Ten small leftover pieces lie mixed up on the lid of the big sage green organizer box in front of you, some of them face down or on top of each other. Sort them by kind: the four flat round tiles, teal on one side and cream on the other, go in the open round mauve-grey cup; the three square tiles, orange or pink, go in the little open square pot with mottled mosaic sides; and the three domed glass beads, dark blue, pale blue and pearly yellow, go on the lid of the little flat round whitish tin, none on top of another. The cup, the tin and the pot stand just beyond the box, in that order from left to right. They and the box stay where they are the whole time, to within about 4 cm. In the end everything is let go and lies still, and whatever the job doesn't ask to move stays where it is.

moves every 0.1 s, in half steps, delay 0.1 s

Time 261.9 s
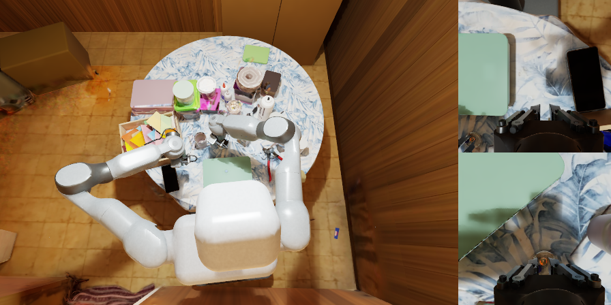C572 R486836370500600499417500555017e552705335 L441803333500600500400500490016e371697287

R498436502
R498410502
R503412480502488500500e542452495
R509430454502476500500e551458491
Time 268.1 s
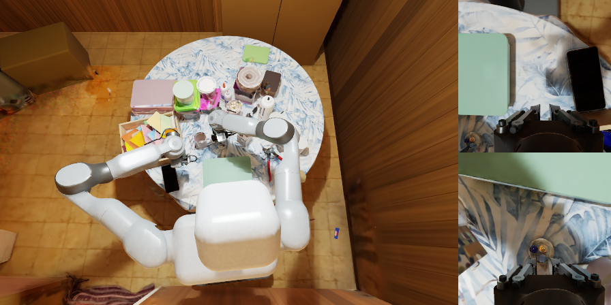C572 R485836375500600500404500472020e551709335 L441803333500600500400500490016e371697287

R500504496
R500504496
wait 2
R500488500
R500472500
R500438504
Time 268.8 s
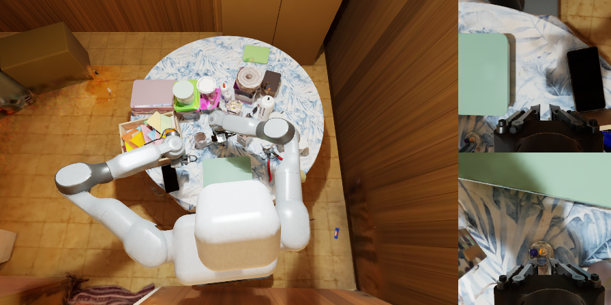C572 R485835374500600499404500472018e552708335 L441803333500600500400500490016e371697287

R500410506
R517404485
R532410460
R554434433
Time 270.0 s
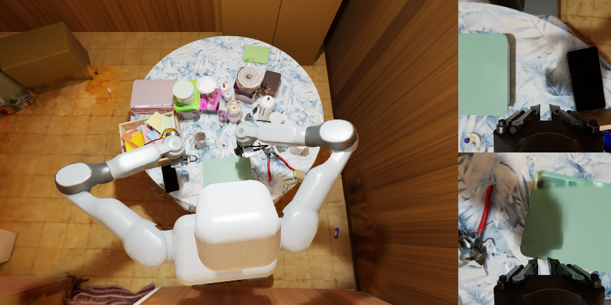C572 R519806345500600500404500471018e594685319 L441803333500600500400500490016e371697287

R609484492e582486427
R584486497
R556490497
R524494497
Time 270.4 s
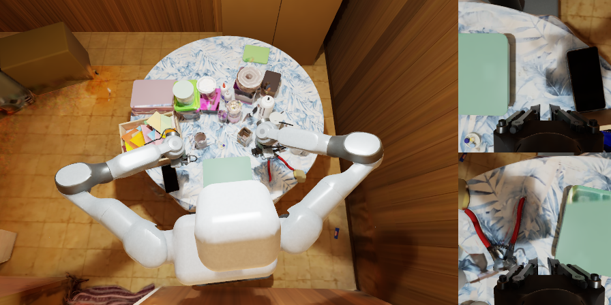C572 R538804344500600500404500472018e609683307 L441803333500600500400500490016e371697287

R508496500e502492496
Re494490502
hold
hold
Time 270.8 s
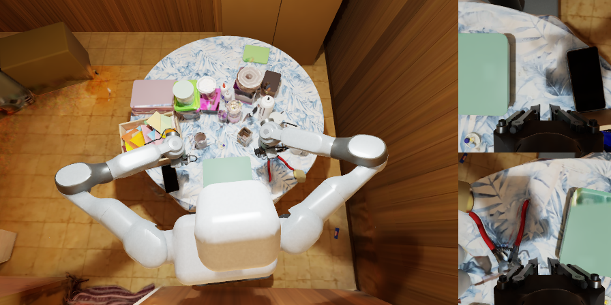C572 R540804343500600500404500472018e611683305 L441803333500600500400500490016e371697287

hold
hold
hold
hold
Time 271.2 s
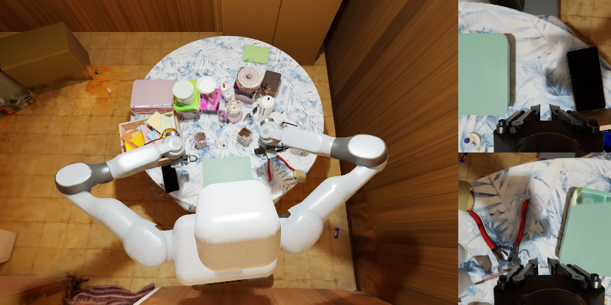C572 R540803343500600500404500472018e611682305 L441803333500600500400500490016e371697287

hold
hold
hold
hold
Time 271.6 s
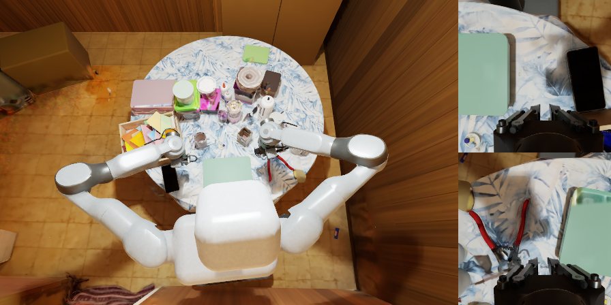C572 R540803343500600500404500472018e611682305 L441803333500600500400500490016e371697287

hold
hold
hold
hold
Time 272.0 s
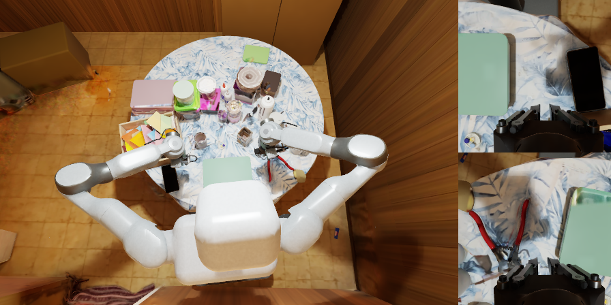C572 R540803343500600500404500472018e611682305 L441803333500600500400500490016e371697287

done
